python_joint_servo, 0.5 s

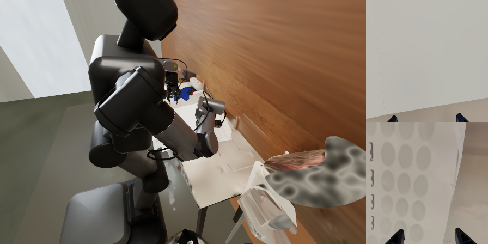R joints -44 -13 48 -83 140 -83 149, 309 66 61, 0 26 -97, 0 -97 -26, 39. L joints -3 67 -11 -84 -101 -73 7, 258 467 71, -1 -17 -99, -100 4 0, 45. Camera 0 -574 752, 24 74 -63, 95 -31 0
right.servo_j([-0.765, -0.218, 0.835, -1.456, 2.449, -1.455, 2.603])
right.gripper.move(0.039)
left.servo_j([-0.057, 1.178, -0.188, -1.462, -1.771, -1.280, 0.125])
left.gripper.move(0.045)

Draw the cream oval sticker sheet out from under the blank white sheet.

right.servo_j([-0.759, -0.227, 0.843, -1.440, 2.445, -1.428, 2.587])
left.servo_j([-0.070, 1.185, -0.242, -1.455, -1.759, -1.239, 0.118])
left.gripper.move(0.044)
